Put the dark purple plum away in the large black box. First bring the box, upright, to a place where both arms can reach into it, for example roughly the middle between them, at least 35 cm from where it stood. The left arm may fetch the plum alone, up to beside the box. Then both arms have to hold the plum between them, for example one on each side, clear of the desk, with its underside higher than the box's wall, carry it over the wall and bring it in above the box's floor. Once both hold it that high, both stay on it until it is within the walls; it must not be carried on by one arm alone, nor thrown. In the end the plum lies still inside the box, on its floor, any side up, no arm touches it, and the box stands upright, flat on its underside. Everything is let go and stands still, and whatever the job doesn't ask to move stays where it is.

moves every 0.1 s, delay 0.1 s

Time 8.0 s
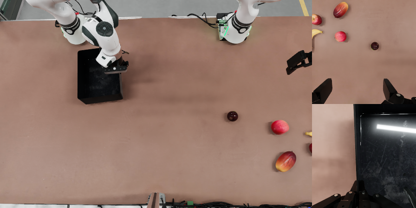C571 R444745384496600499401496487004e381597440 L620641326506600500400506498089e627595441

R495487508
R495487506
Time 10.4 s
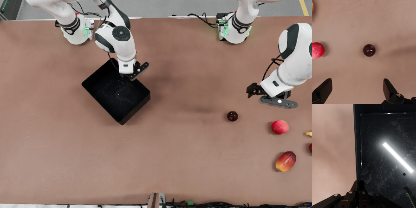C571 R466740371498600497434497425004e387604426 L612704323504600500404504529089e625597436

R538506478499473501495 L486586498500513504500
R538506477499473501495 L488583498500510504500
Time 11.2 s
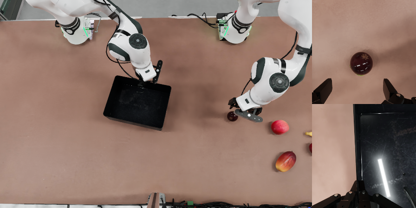C571 R484739360500600497483497401004e393614413 L608744323501600501408500539089e624605417

R543519474498480501495 L498499498
R540525476499487501495 L498497498
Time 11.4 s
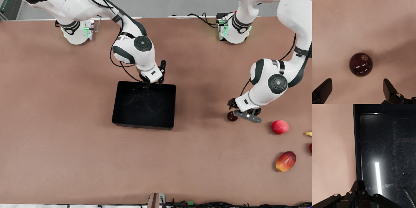C571 R490739357501600497496497400004e396618410 L608744323501600501408500539089e624605417

R530528481499493501495 L498497498
R522527484498497501495 L498497499
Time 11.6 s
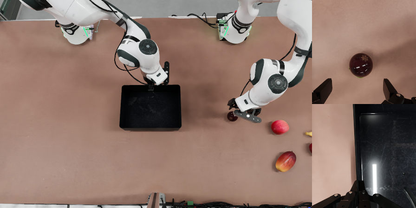C571 R494742355501600498500498400004e398623407 L608744323501600501408500540089e624605417

R514525486497499502495 L499497501
R510522488497499502495 L499497501
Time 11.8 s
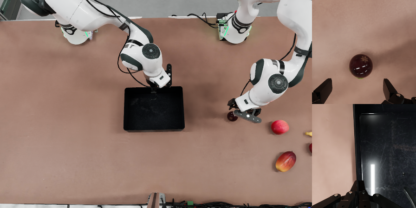C571 R496745354502600499501499400004e400626405 L608744322500600500409500541089e624605417

R508520490496499502495 L500498502
R507519492496499502495 L500498502
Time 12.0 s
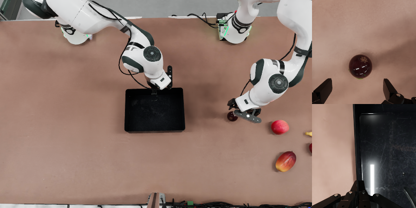C571 R497747354501600499501499400004e401627404 L608744322500600500409500541089e624605417

R506516493496499502495 L501498502
R506513493496500501495 L501498502
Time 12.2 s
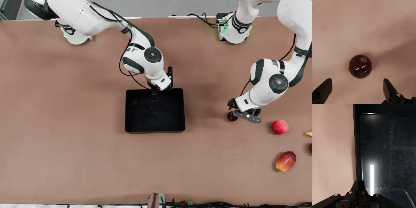C571 R497748354501600499501499400004e401628404 L608744322500600500409500541089e624605417

R506511492496500501495 L501498502
R506510492496500501495 L501498502
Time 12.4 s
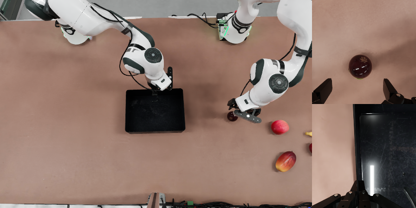C571 R497748354501600499501499400004e401628404 L608744322500600500409500541089e624605417

R506510492496500501495 L501499502
R506510493496500501495 L501499503
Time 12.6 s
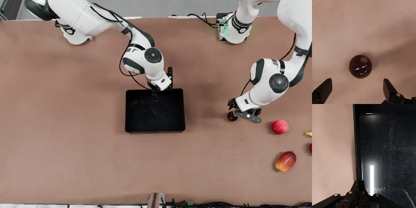C571 R496749353500600498502498400004e402629404 L608744322500600500409500540089e624605417

R506509495497500501495 L500500502
R506507497
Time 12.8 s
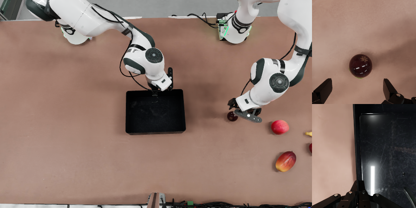C571 R497750352500600497502497400004e403630404 L608743323500600500409500540089e624605417

R504504498
R501501499
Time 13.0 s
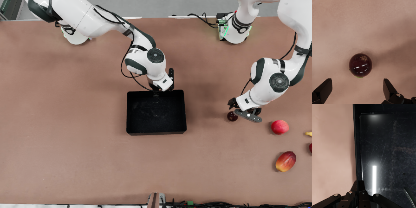C571 R498751352500600496502496400004e403631404 L608743323500600500409500540089e624605418

hold
R498499500
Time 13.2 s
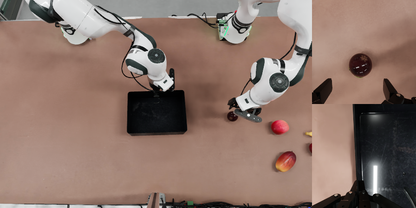C571 R499751352500600495502495400004e404631404 L608743323500600500409500540089e624605418

R498499500
R498499500
R498499501
R498499501
R498499501
R498499501
R498499501
R498499501
R498499501
R498499501
R498499501
R499499502
R499499502
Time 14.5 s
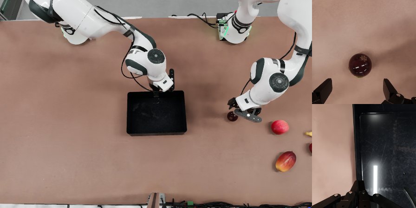C571 R498751351500600495501495400004e404631403 L608743323500600500409500541089e624605418

R499499502
R499499502500500500535 L500505500
R499499502500500500535 L500510501
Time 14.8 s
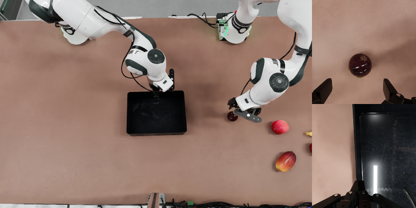C571 R498751351500600495501495400004e404631403 L608743323500600500409500541089e624605418

R499499502500500500535 L500521501
R499500503500500500523 L500530502
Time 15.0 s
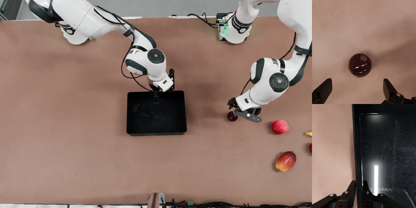C571 R498750351500600495502495400029e403630404 L608744323500600500409500541089e624605417

R499496503501500500511 L500536501
R499490503 L500538499
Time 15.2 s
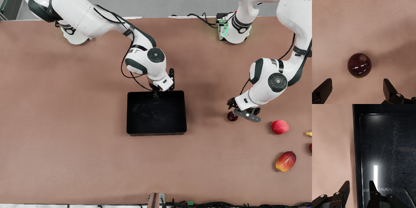C571 R498750351500600495502495400039e403630404 L608748324499600500409499541089e624606416

R500475501 L500533498
R499462501 L501528497
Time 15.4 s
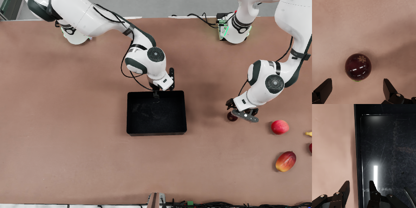C571 R499748351500600494502494400039e403629405 L608752324499600500409499540089e624608414

R495452506502500492500 L501523496
R492447510504500484500 L501520495
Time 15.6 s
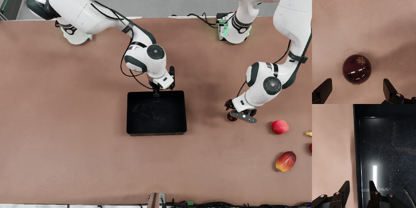C571 R499741351502600494501494400039e400626406 L607755325499600500409499540089e623609412

R480456518504498477540 L501516495
R467468523504498475540 L502512495
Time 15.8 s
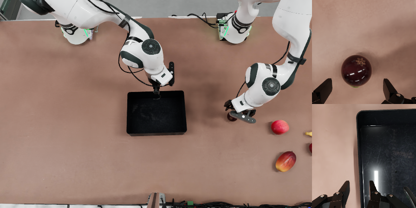C571 R500733353513599496501496400040e394620408 L607756325499600500409499540089e623609411

R458483529503498474540 L502510495
R455493533502498475532 L502508495
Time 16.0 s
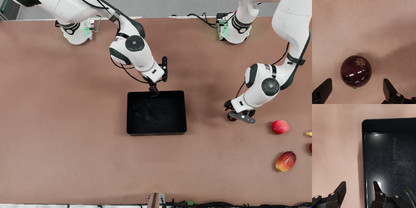C571 R495729356527596499501498400066e386614411 L607757325499600500409499540089e623610411

R456497534501498475518 L502508495
R458497533501499476506 L502508495
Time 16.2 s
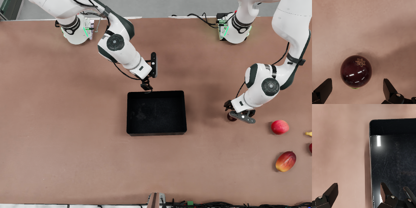C571 R489729362540592501502500400084e377609413 L607757325499600500409499540089e623610411

R466495525500499480500 L502507495500501498460
R475493517500500484500 L502506495500501498460
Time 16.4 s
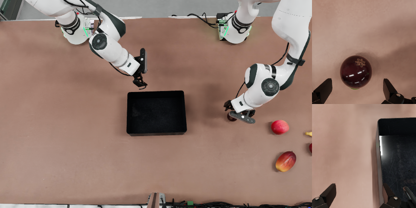C571 R482729367549587501503500400085e369607415 L607758325499600500409499540087e623610410

R491491507500500488500 L502503495500501498460
R506489500501500491500 L502501496500500498460
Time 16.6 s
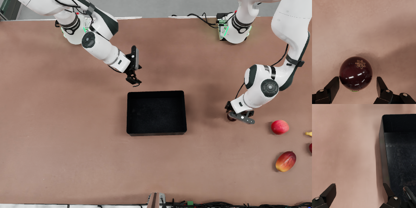C571 R476730370552586501503499400085e363607415 L608759324499600500409499541058e623611409

R514488495501500492500 L500500498500500499460
R516487492501500494500 L500500499500500499460
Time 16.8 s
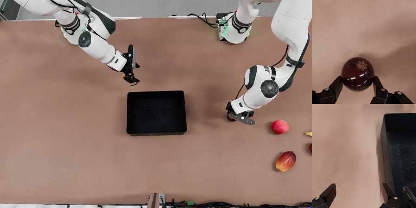C571 R476730371553585501503500400085e361607415 L608759324499600500409499541058e623611409

R515487491501500494500 L500494500500500499460
R514488491501500494500 L500488500
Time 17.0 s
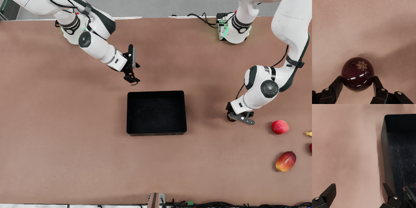C571 R476730371554584501503500400085e361607415 L608759323499600500409499541058e623611409

R513489491501500495500 L500476501
R510492493501500496500 L500464503
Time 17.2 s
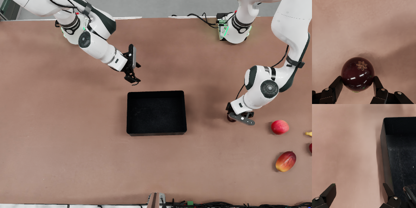C571 R478728370556583501503499400085e361608414 L608758322499600499409500542058e623611409

R506496496 L501449506
R503499499 L501435508
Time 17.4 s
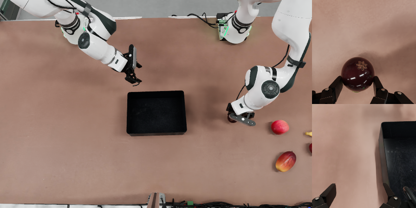C571 R479727369557582501502500400085e360609413 L608755321500600499409500542058e623610411

L501432511
R499502501 L500434513
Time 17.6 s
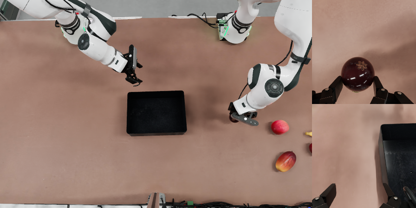C571 R480727369558581502503501400085e359609412 L608746320500600499409501542058e624607414

R498501500 L499447514
R498501500 L498459514
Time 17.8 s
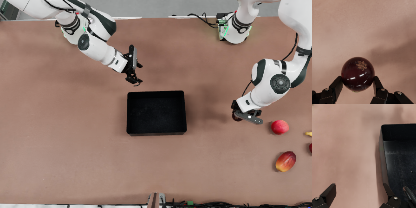C571 R480727369558581502503501400085e359609412 L609738320501600499409501541058e624604419

R498501500 L497474514
R498501500 L496484514
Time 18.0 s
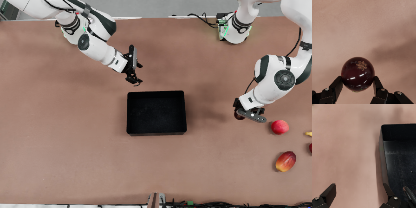C571 R480727369558581502503501400085e359609412 L609734320501600499409502541058e624603421

R498501500 L496490513
R498501500 L496491513
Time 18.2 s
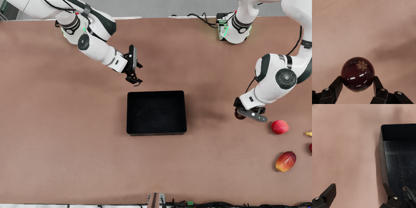C571 R480727369558581502503501400085e359609412 L609734320501600499409502541058e624603422

R498501500 L495491513
R498501500 L495491513
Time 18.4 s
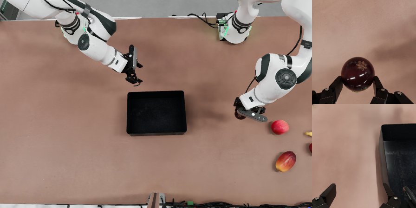C571 R480727369558581502503501400085e359609412 L609734321501600499409502541058e624603422

R498501500 L496491512
R498501499 L497492510
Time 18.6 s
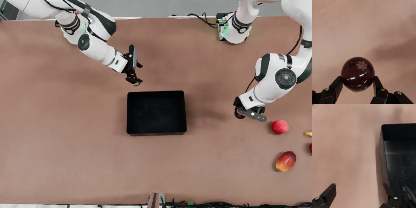C571 R480727369558581502503501400085e359609412 L608733321502600500409501542058e624602423

R498501499 L498495508
R498501499 L499498506
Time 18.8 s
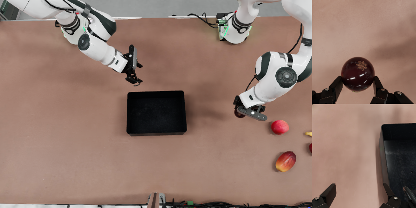C571 R480727369558581502503501400085e359609412 L608731323501600500409501541058e624601424

L500501503
L500502501
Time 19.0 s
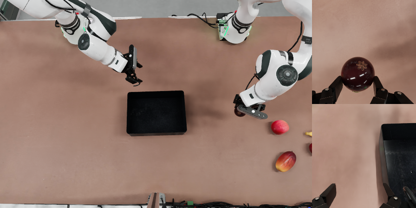C571 R480727369558582502503500400085e360609412 L608731324500600500409500541058e624601425

L500502498
L500502497
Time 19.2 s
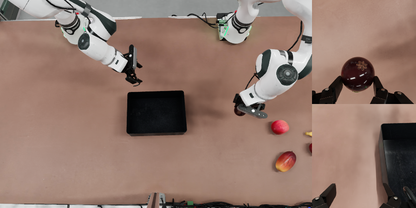C571 R479727369557582502503500400085e360609413 L608731324500600501409500541058e624601425

L500501496
L500501496
L500501496
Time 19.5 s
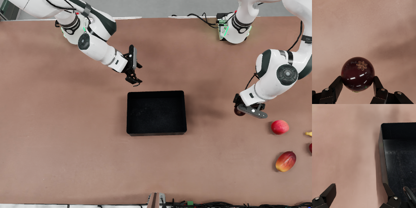C571 R479727369557582502503500400085e360609413 L608731324500600501409500541058e624601425

L500501496
L499501496
L499501497
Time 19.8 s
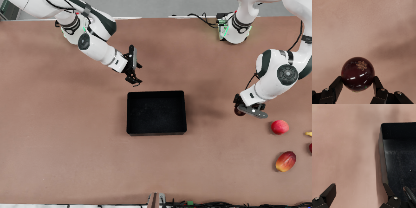C571 R479727369557582502503500400085e360609413 L608731324500600500409500541058e624601425

L500501497
L500502498
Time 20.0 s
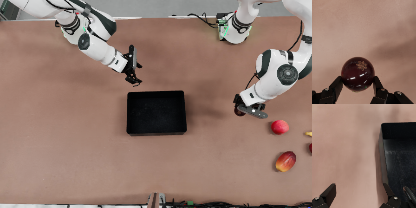C571 R479727369557582502503500400085e360609413 L608731324500600500409500541058e624601425

L500502498
L500502498
L500502499
L494501502500501501490
L489501506499503502490
L477500514498506503490
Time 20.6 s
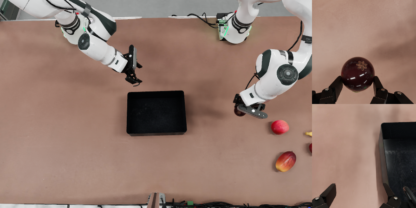C571 R479727369557582502503500400085e360609413 L607731324499600500409499542058e624601425

L469499523497509504490
L457496535496513506490
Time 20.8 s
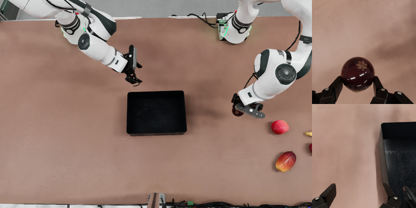C571 R479727369557582502503500400085e360609413 L602732325497600499411498545058e624601425

L449491546494517508490
L442486555492521509490
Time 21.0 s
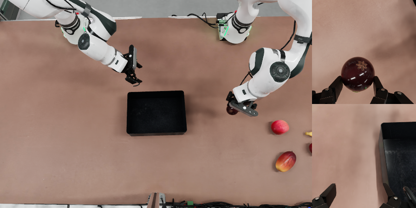C571 R479727369557582502503500400085e360609413 L594733328492600497415495552058e623600428

L439484561491523510490
L439483564490525511490
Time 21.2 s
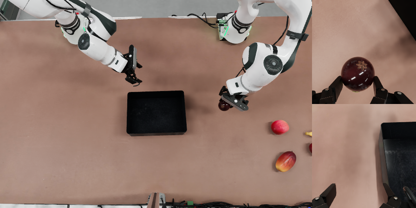C571 R479727369557582502503500400085e360609413 L584732335485599495422492562058e622598432

L440484563490526511490
L442485561489526511490
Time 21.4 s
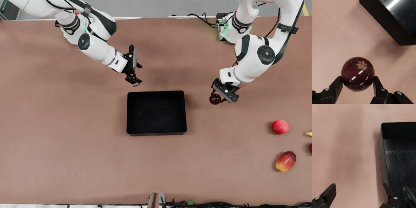C571 R479727369557582502503500400085e360609413 L573730343477597493432489573058e620596438

L443486558489526511490
L441488554489526511490
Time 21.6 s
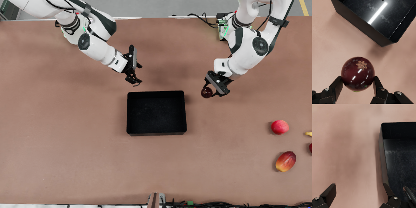C571 R479727369557582502503500400085e360609413 L562729350469595492444489582058e619595443

L438489550490526511490
L433490545490526511490
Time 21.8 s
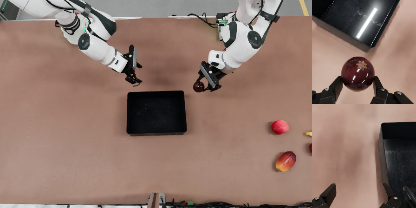C571 R479727369557582502503500400085e360609413 L552728357462592492456490589058e618595445

L428492540490526511490
L422495532490525511490
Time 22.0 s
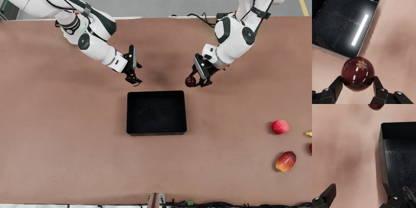C571 R479727369557582502503500400085e360609413 L542727363455589493469492595058e617595447

L417498524491525511490
L415503513493521509490
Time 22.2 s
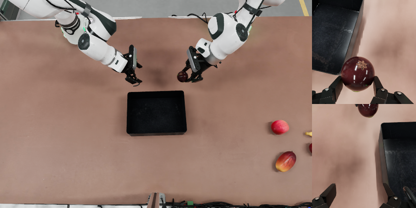C571 R479727369557582502502500400085e360609413 L531725369449586494482496598058e615595446

L416508504495517508490
L424511497498510505490
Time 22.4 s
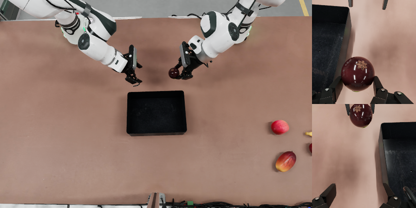C571 R479727369557582502502500400085e360609413 L519725371445584497493499600058e612596443

L433512495499505503490
L447510494
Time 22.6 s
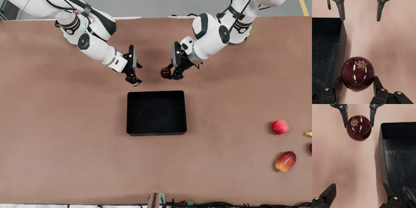C571 R479727369557582502502500400085e360609413 L510726371443582498496500600058e608599437

L458507496
L473504498
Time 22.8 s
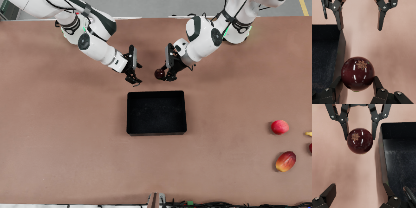C571 R479727369557582502502500400085e360609413 L503728370442582498497500600058e605601434

L484502499
L491500500
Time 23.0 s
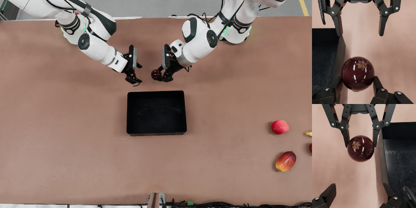C571 R479727369557582502502500400085e360609413 L501728369442581498497500600058e603602432

L494500501
L494500501
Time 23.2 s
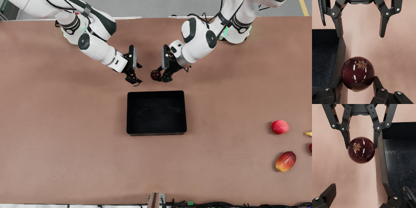C571 R479727369557582502502500400085e360609413 L500728369442581498497500600058e603602432

L495500501
L495500501
